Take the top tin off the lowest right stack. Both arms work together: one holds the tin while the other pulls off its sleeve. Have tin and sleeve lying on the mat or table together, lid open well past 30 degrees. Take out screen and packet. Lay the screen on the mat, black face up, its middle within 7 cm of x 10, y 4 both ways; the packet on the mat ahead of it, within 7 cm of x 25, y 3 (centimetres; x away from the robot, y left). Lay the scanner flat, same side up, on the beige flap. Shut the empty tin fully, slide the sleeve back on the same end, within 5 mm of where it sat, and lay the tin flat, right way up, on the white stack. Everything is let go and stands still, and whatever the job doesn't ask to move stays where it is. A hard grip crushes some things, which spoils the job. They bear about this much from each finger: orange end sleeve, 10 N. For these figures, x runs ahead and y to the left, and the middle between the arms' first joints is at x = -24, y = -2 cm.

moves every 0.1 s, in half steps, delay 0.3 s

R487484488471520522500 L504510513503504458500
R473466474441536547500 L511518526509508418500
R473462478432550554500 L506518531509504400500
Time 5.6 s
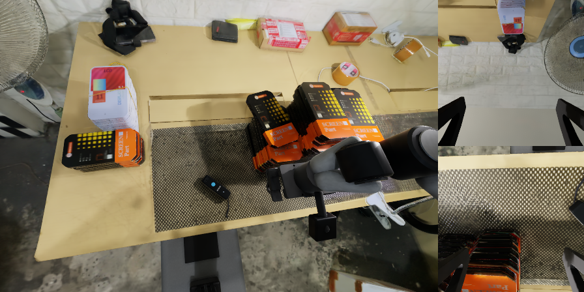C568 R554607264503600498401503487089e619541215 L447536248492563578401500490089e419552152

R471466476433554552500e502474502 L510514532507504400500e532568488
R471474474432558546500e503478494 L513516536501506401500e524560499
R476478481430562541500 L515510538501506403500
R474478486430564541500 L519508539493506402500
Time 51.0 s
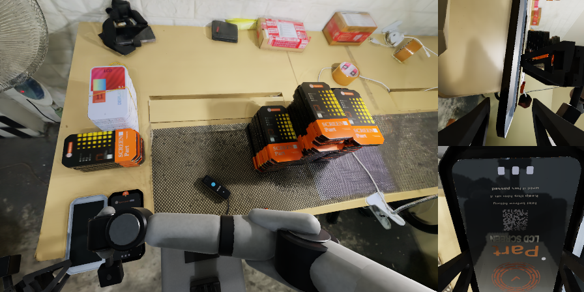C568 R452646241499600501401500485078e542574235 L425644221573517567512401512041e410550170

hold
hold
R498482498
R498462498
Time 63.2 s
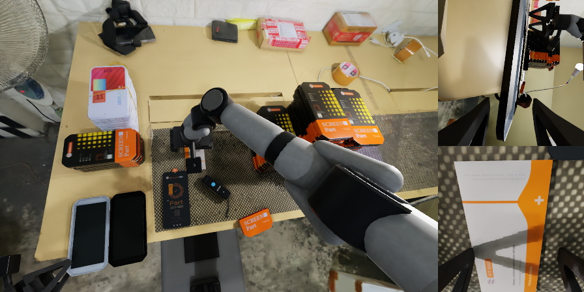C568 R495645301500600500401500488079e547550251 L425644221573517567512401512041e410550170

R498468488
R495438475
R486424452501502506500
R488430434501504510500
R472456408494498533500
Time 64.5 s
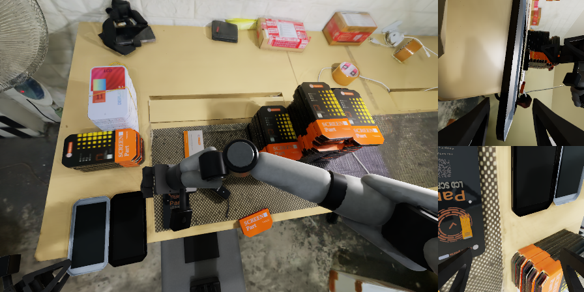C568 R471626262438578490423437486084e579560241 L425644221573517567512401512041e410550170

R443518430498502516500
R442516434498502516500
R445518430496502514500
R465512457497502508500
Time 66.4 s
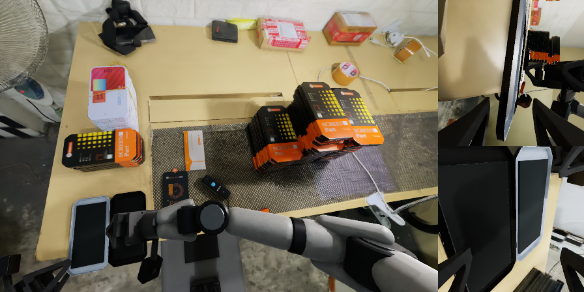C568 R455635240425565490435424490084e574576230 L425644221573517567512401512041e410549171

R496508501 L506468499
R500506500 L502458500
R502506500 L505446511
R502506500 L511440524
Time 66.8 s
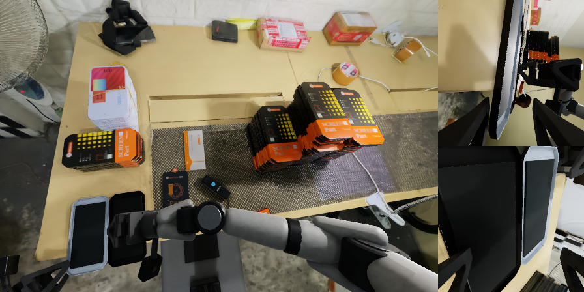C568 R454637240424564490436423490084e573577229 L426642221573517566512402513041e409546172

R502506500 L522438531
R502506500 L526442534
R502506500 L538448531
R502506500 L546454530
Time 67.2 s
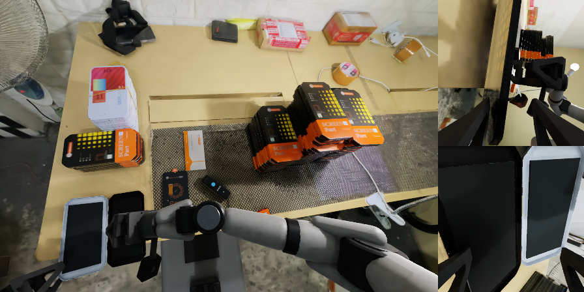C568 R453637240424564490437423490084e572577229 L429631223573518566512402513041e408534177

R502504500 L558466522
R504504499 L562476516
R502504498 L561490512
R502504500 L559498512
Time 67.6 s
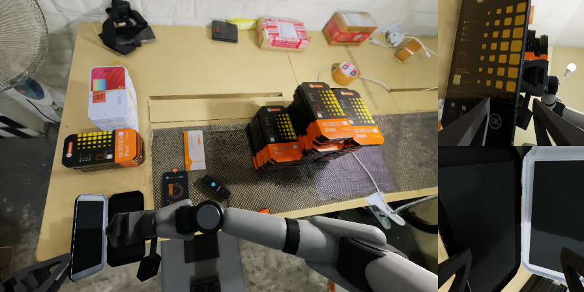C568 R453637240424564490437423490084e572577229 L438622229573518566512402513041e408525180

R502504500 L533502506
R502504500 L516500502
L506500501
R502504500 L506500501
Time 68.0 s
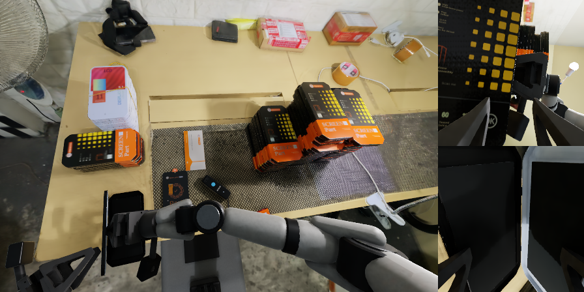C568 R453637240424564490437423490084e572577229 L448621231573518566513402513041e408522180

L506500501
L506500501
L504500501
L504500501
L504500501
L504500501
L504500501
L504500501
L504500501
R514496502500500500485 L475502505500500500505
R524488503500500500485 L444506509500500500505
R530486504501500496475 L429510515500506502507
R522486503501500494485 L435510518501512504505
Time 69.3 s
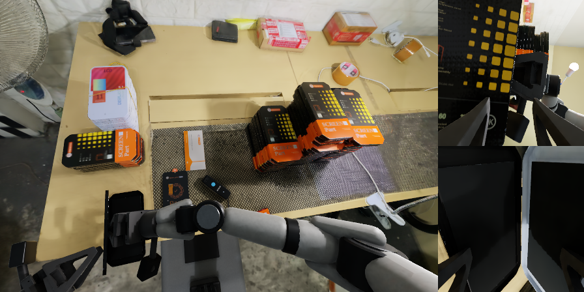C568 R454637240424564490437423490078e573577229 L448621231573518566512402513043e408523180

R514488502501498492475 L466516526499528506507
R512490500501498490484 L484528530495540509505
R510492501504500488475 L497534542494546513506
R506494499504500488484 L501538540494550513505
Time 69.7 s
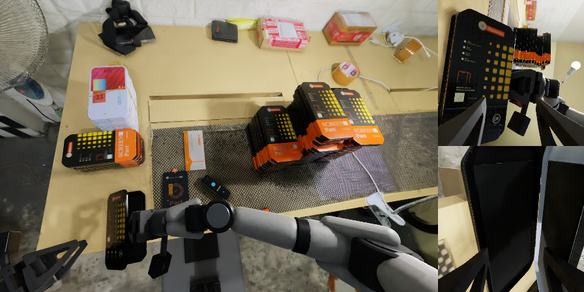C568 R460639241428568490432427490048e576576229 L437623234577520561516402512050e408528180

R502496498501500490480 L507540535492546511506
R498494500501500490489 L513534542495538505500
R500492502501500494490 L516518544502522500500
R500492500500498498500 L511506538504508499500
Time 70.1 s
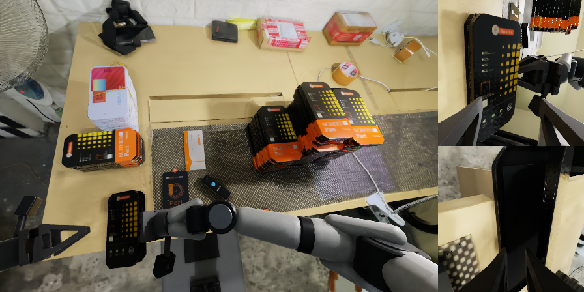C568 R464642241436576491424436488011e577574230 L436633240591534524533406509057e410547178

R502490500500498498500 L501504510
R504488499 L497504496
R510488499499500496500 L498498498
R516488498499500492500 L497498496
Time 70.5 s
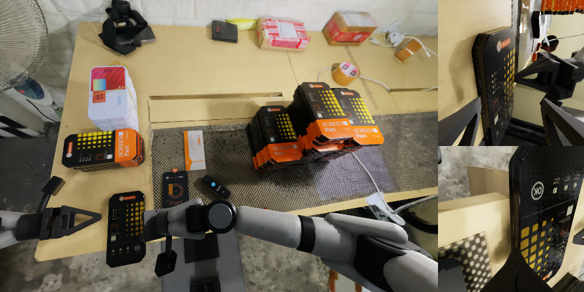C568 R466643242440579492422439488000e578573231 L439636247593535514535406504059e414559183

R500468486502498482500 L497498496
R486450470505498474500 L495498495
R462450449504498482500 L494498497
R449464439501498490500
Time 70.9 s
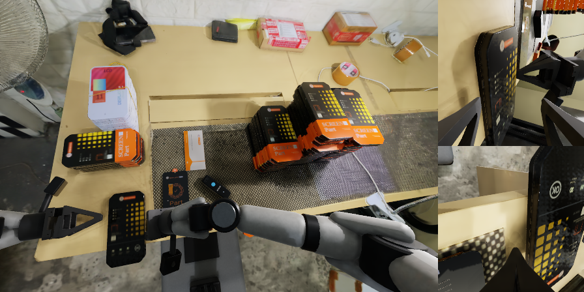C568 R470645242446584493417446488000e578572232 L439636247593535514534406504059e414559184

R453482431501500490500
R451484427501500492500e458536478
R449480427501498494500e455536476
R449480429501498494500
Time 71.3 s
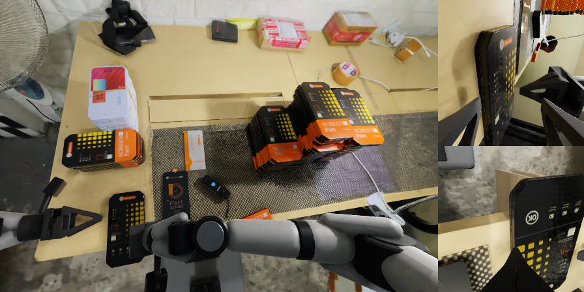C568 R466640233460592495409460487000e574573232 L439636246593534514533406505059e414559184

R466482455
R482486486
R495490505
R497490506
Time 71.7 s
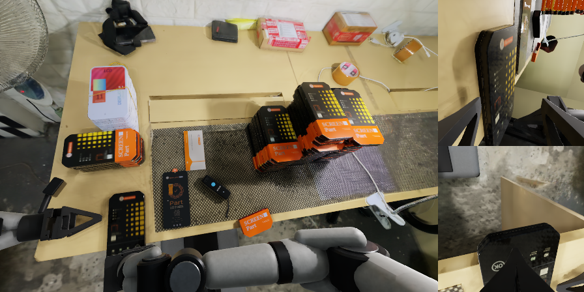C568 R458639218466594495407466485000e566579228 L439636246593534514533406505059e414559184

R495490505
R495490505
R496490503
R498494502
R498494502
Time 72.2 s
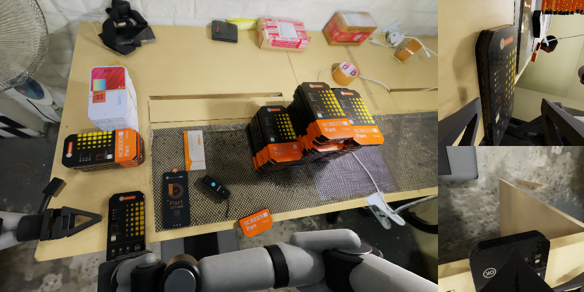C568 R458639218467594495407466485000e565580228 L439636246593534514534406505059e414559184

R496494499
R498496500
hold
hold
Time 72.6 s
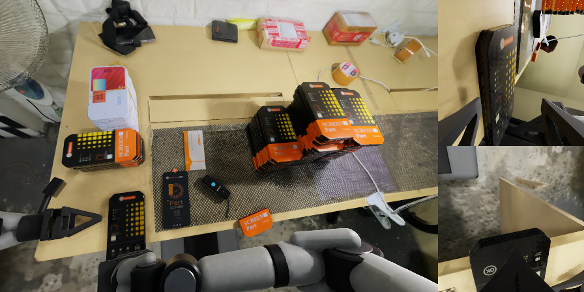C568 R458639219466594496407466485000e565579228 L439636246593534514534406505059e414559184

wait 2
R494512501 L504502501
R490522501500502500500 L510504503
R492526499 L513506506
R495522495 L515508506502502500500
R496518497 L512506504
R496518497 L505504505
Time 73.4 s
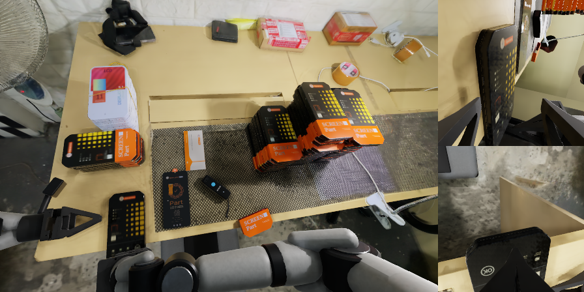C568 R457641219467594496407467486000e564580228 L439636246593534514533406506059e414560184

R498520498 L501502504
R498520498 L503500504
R500518498 L503500504
R502514498 L501502504
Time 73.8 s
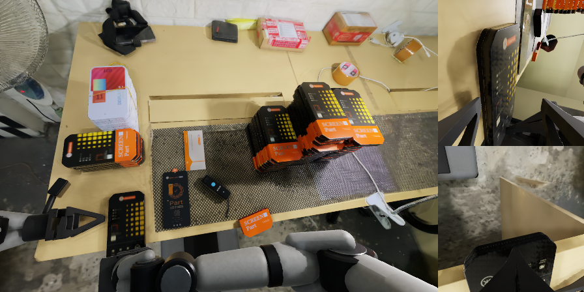C568 R456643219466594496407466487000e563580227 L441637246593534513533406506059e415560184

R502510498
R502510500
R504510501
R504508499
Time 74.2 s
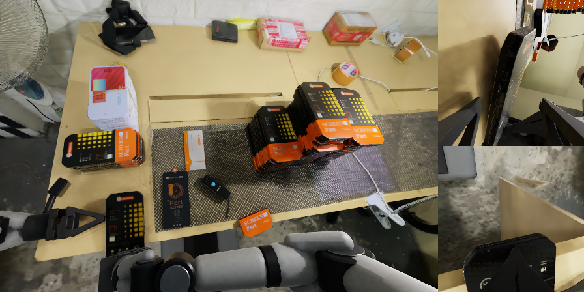C568 R456644219466594496407466487000e563581227 L441637246593534513533406506059e415561184

R502504500
hold
hold
hold
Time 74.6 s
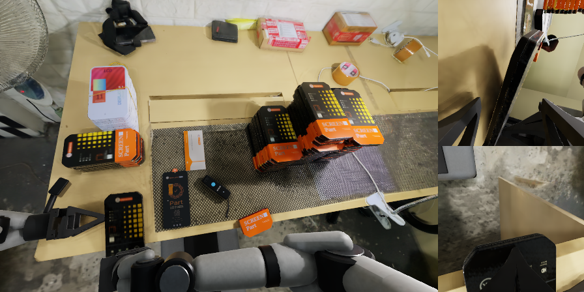C568 R456645219466594496407466487000e563581227 L441637246593534513534406506059e415561184

hold
L501502504500502500500
L507508507500506500500
L519504507
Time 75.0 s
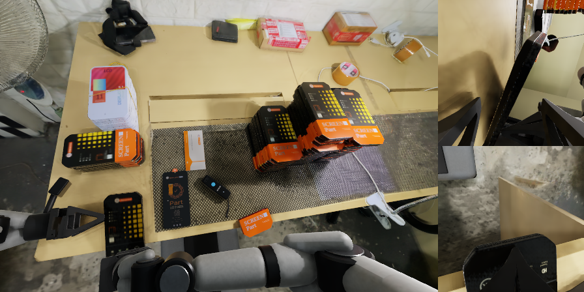C568 R456645219466594496407466487000e563581227 L441637246593534513534406506059e415561184

L531498506
L534500502
L534502498
R500492502 L518502498
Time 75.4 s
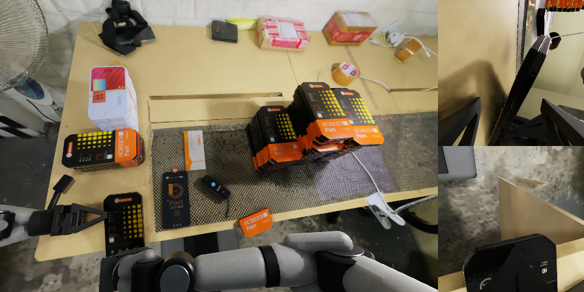C568 R456645219466594496407466487000e563581227 L443638248593535511535406504059e416562186

R500484502 L506500501
R499474504 L498498500500500500491
R499470504 L496494499500500500491
R502452502 L496494499500500500475
